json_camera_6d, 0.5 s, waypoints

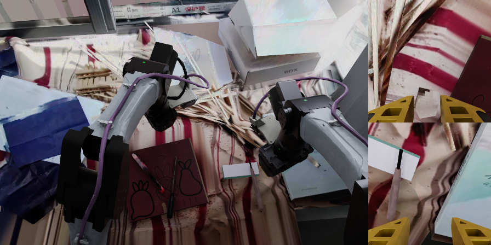R 222 99 837, 1 48 88, 87 -43 23, 35. L -61 -9 905, 4 34 94, 54 78 -31, 20. Camera 864, 0 -48 -88
{"right": {"position": [0.222, 0.099, 0.837], "rotation": [-0.490, -0.762, 0.424, 0.872, -0.432, 0.232], "gripper": 0.035}, "left": {"position": [-0.061, -0.009, 0.905], "rotation": [0.842, -0.516, 0.155, 0.538, 0.784, -0.309], "gripper": 0.020}}

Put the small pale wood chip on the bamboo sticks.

{"right": {"position": [0.147, 0.121, 0.820], "rotation": [-0.304, -0.825, 0.477, 0.953, -0.259, 0.159], "gripper": 0.036}, "left": {"position": [-0.071, -0.065, 0.932], "rotation": [0.497, -0.843, 0.207, 0.866, 0.466, -0.179], "gripper": 0.008}}
